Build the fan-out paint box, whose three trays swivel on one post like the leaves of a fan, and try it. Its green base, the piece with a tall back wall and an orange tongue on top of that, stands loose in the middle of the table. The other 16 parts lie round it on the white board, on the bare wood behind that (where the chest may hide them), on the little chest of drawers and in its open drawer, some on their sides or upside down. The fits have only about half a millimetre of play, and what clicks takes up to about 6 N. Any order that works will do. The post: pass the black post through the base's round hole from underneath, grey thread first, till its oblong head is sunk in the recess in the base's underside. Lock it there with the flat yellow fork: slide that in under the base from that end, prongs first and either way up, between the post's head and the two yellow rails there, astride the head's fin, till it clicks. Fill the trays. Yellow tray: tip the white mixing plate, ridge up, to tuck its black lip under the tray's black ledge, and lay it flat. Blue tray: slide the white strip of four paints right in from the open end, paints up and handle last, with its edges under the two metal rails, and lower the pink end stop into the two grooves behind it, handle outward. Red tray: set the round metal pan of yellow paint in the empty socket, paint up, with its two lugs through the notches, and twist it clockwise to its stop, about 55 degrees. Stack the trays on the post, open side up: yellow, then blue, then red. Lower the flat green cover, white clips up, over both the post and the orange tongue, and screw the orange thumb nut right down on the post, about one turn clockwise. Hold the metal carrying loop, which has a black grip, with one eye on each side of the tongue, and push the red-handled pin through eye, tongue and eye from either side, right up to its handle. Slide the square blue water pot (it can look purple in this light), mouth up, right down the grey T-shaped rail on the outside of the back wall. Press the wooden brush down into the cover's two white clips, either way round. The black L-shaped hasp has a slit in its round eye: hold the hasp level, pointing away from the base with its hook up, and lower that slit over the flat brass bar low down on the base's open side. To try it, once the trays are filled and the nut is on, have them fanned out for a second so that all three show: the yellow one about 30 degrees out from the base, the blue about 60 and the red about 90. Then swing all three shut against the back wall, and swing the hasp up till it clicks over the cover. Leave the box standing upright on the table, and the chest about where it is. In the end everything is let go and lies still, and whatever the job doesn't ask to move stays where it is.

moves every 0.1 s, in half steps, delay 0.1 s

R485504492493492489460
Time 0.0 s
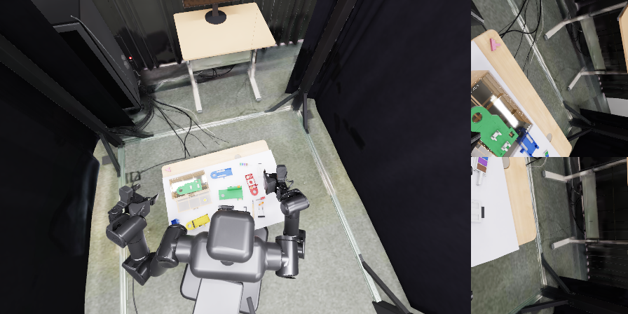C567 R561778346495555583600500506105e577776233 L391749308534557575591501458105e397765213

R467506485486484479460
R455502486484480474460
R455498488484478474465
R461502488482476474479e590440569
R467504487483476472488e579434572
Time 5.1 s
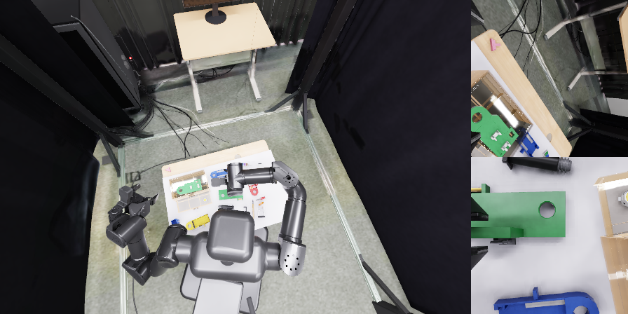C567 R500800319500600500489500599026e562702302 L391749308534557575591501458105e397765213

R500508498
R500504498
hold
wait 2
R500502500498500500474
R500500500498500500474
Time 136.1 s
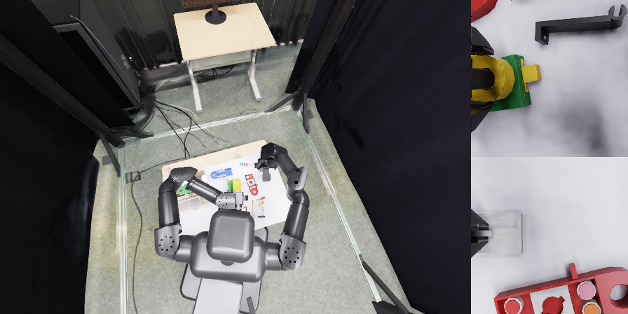C567 R548815355500600500400500493005e573722297 L506809305501597524400501501052e427728308

L500506500
L500506498e496514496
L500504498e496516496
L500506498
L498506500
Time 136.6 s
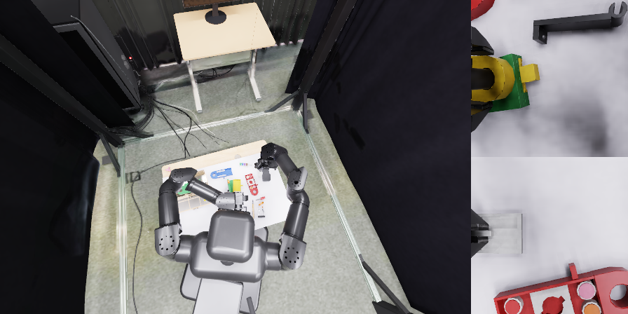C567 R548815355500600500400500493005e573722297 L507810305501597525400501501052e427729308

L498506500
L498506498
L498506498
L498506500
L498506500
L498506498
L498506498
L498506500
L498506500
L498506498
L498506498
L498506498
L498506498
L498506498
R500488502500504500496 L498506498498500502514
R498476502500506500496 L498506498498500502507
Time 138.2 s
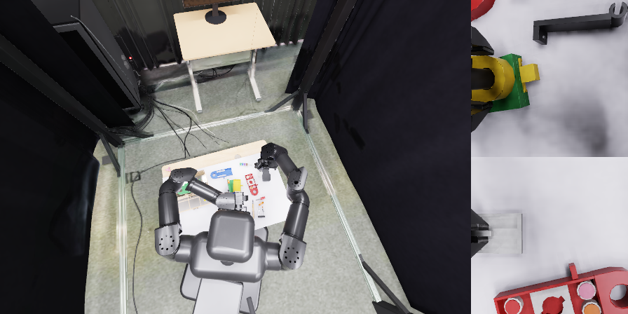C567 R548815354500600499400500494005e574722297 L507810305501597525400501501052e427729308

R497468508502508500496 L496506500498500502505
R495462514504510500496
R497468514504508502496
R492478517504518502496
R490484521504532500496
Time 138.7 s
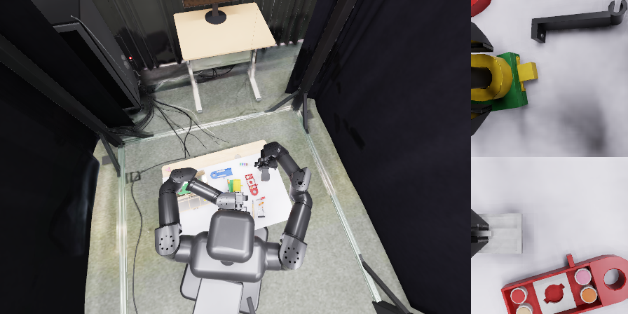C567 R548810355501600500400501504005e577722296 L506811304500597524400500501058e427729308

R489490515502530502496 L500488500
R493494509502520502496 L500476500
R495494512502518502496 L502468500e492496499
R493492511502518502496 L502468500e492496499
R495492510502514500496 L502476498
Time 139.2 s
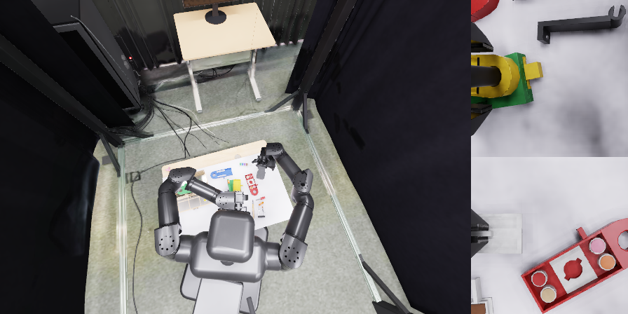C567 R546810357500600500403500524005e580723295 L506806305500597524400500501058e426728308

R495492508502510500496 L500476500
R495492510502510502496 L498472502
R497492510502512502496 L500468504500504500500
R497490510502512500496 L500468502
R495490510502512500496 L500468504
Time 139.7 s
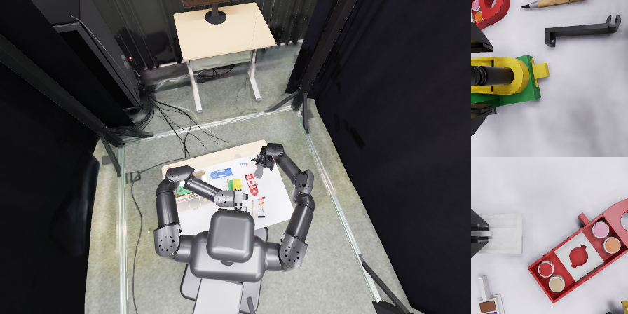C567 R546810358501600501406500533005e581724294 L506799305500597523400499503058e425725308

R495492510502510502496 L500468502500502500500
R497492510502510502496 L500468504
R497492508502508500496 L500478502e499472506
R495490510502512500496 L493482507500508500500e493466505
R495492510502516502496 L487482513500514504500
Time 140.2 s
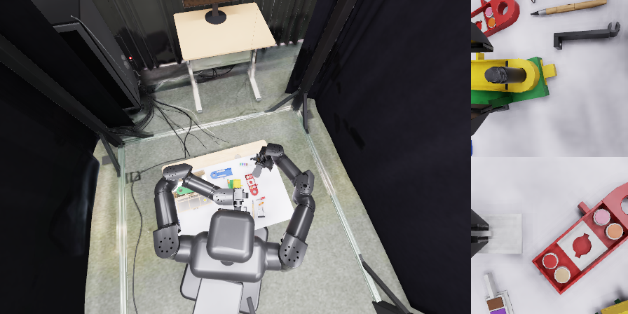C567 R545809359501600501409500541005e582725293 L505793306501597523400500506058e423720309

R495492512502516502496 L484480519498516504500
R495492510502516500496 L488478521498514502500
R493490509502514500496 L488480521500512502500
R493490509502516502496 L488488519500514504500
R495490512502520502496 L484494523498518504500
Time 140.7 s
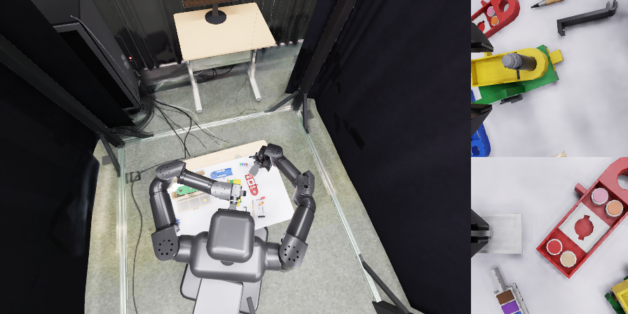C567 R544809360501600502415500553005e583726292 L501789309500598520402496520058e419713309

R495490512502522502496 L481494526498518504500
R493492511502518502496 L484496523498514504500
R493492511502518502496 L484498521498514504500
R493490511502522500496 L480500522498518504500
R491490511502522502496 L479500526498518504500
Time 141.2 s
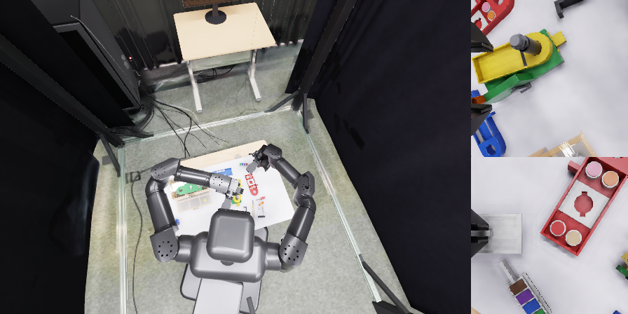C567 R543809361501600502427499568005e584727292 L497788314501598517407494536058e416709309

R493490509502516502496 L482500522498514504500
R495490510502518500496 L482500520498514504500
R493490511502520502496 L482500522498518504500
R491490511502522502496 L479500526498518504500
R493492509502518502496 L482500522498514502500e496500498
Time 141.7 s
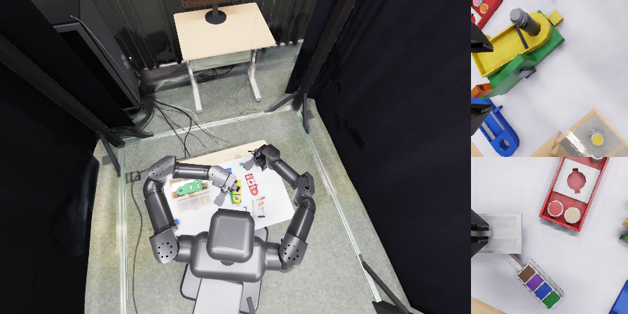C567 R542809363501600503440498580005e583728291 L493788320501599514414493550058e415706308

R491492509502516502496 L482500522498514502500e496502500
R493490509502520502496 L484500521496518502500
R489490511502522502496 L482498524498518504500
R491490509502518502496 L486498523500514502500
R491490509500518502496 L486500521498516502500
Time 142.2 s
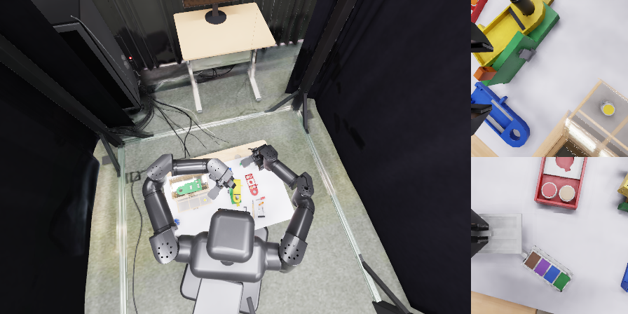C567 R540808364500600504453497588005e582729291 L488788325501599512422493563058e415704308

R493490509500520502496 L482500522498518504500
R491490511502520502496 L481498526498518504500
R493492509502518502496 L486498521498516502500
R491492509502518502496 L488502521498516502500
R491490509502520502496 L486506521498518502500
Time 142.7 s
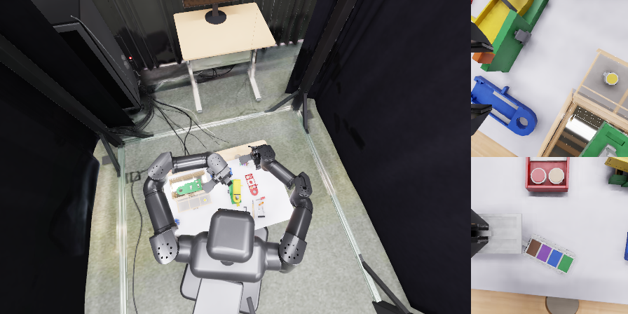C567 R539808365500600504469497595005e580731292 L484789329500600508434494575058e416704309

R489490509502520502496 L484508523498518502500
R489490509502518502496 L486508519498516500500
R491490509502516502496 L488512517498514500500
R493490509502516502496 L488516517498514502500
R493492509502516502496 L488518517498514502500
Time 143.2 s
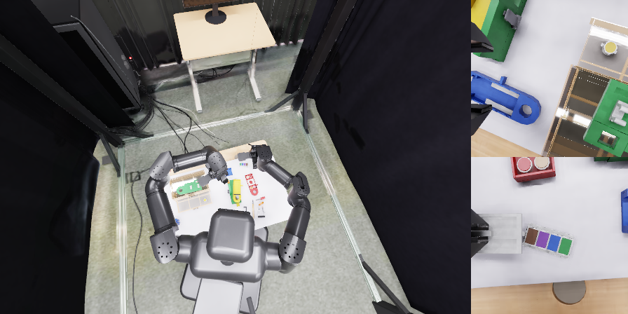C567 R538807366500600504484496599005e578732292 L479792335500600506446495584058e418706309

R493492509502516502496 L490518515496514500500
R493492507502516502496 L491516513496512500500
R493490507502516502496 L491516513498512500500
R493490507502514502496 L491516513498514500500e506484503
R493492509502512502496 L491516511498514500500e506474503
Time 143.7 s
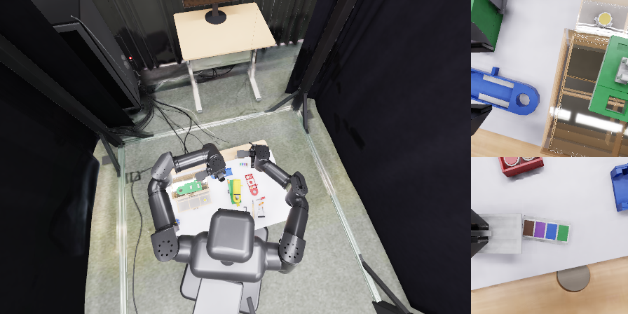C567 R536807367500600505497495600005e576733293 L476797338501600502456498590058e419709309

R495492510502512500496 L489512513502512502500
R495492508502512500496 L489514509500510502500
R495492508502512502496 L493512509498510502500
R497492508502508502496 L495510508498508500500e508478503
R497492508502508502496 L497508506500506500500e508474501
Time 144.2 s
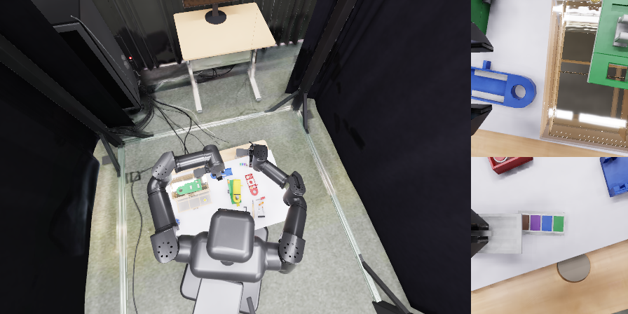C567 R535807367500600505506495600005e573733294 L475800341501600501464499593058e420706310

R497492508502508502496 L491508509502506502500
R497492506502508500496 L493510505500508502500
R497492506502508500496 L495508506500506500500
R495492506502506502496 L497506506500506500500
R497492508502506502496 L496506504
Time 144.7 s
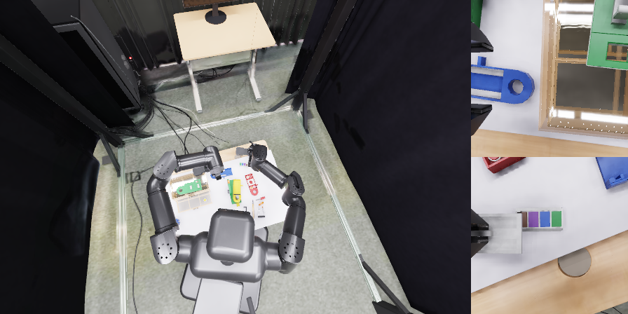C567 R535807367500600506512494599005e572734294 L473802343500600501469499595058e420703310

R499492508 L496506504500504500500
R497492506500504500496 L498504504498506500500e506486501
R497492506500506500496 L498504504e506486501
R497490506 L497504506
R499490506502504502496 L498504504500504500500
